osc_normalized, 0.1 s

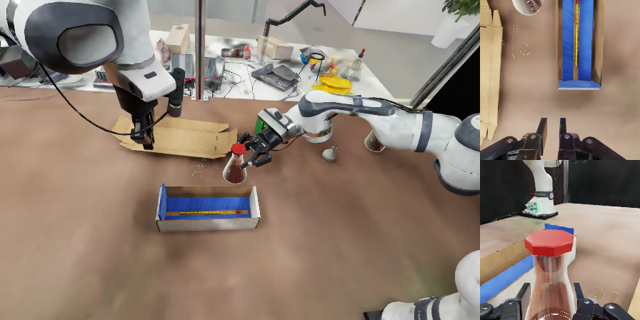R 502 -119 108, -49 82 -29, 86 51 0, 52. L 418 129 279, 0 0 -100, -100 1 0, 18. Camera 3 2 717, 63 -16 -76, -9 -99 13

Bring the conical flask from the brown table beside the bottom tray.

[0.000, 0.005, -0.032, -0.003, 0.003, 0.002, 0.72, 0.000, 0.000, 0.000, 0.000, 0.000, 0.000, 0.59]
